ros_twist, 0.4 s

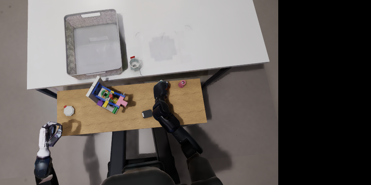R 457 -208 -64, 12 -30 -95, 93 37 0, 28, tips -55 89 160, -59 137 172, -48 91 112, -66 101 104, -85 106 97. L 321 307 184, 41 -91 7, 84 41 35, 0, tips -4 104 160, -6 136 166, 13 109 112, 26 107 111, 47 108 113. Camera 208 -24 1061, 22 -3 -97, -16 -99 -1

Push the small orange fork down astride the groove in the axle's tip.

right_twist: {linear: {x: 0.001, y: 0.002, z: 0.027}, angular: {x: 0.00, y: -0.02, z: 0.00}}
right_gripper: {position: 0.000}
right_thumb: {thumb_x: 0.001, thumb_y: 0.008, thumb_z: -0.003}
right_index: {index_x: 0.001, index_y: -0.016, index_z: -0.004}
right_middle: {middle_x: 0.000, middle_y: 0.000, middle_z: 0.000}
right_ring: {ring_x: 0.000, ring_y: 0.000, ring_z: 0.000}
right_little: {little_x: 0.000, little_y: 0.000, little_z: 0.000}
left_twist: {linear: {x: 0.000, y: 0.000, z: 0.000}, angular: {x: 0.00, y: 0.00, z: 0.00}}
left_gripper: {position: 0.000}
left_thumb: {thumb_x: 0.000, thumb_y: 0.000, thumb_z: 0.000}
left_index: {index_x: 0.000, index_y: 0.000, index_z: 0.000}
left_middle: {middle_x: 0.000, middle_y: 0.000, middle_z: 0.000}
left_ring: {ring_x: 0.000, ring_y: 0.000, ring_z: 0.000}
left_little: {little_x: 0.000, little_y: 0.000, little_z: 0.000}
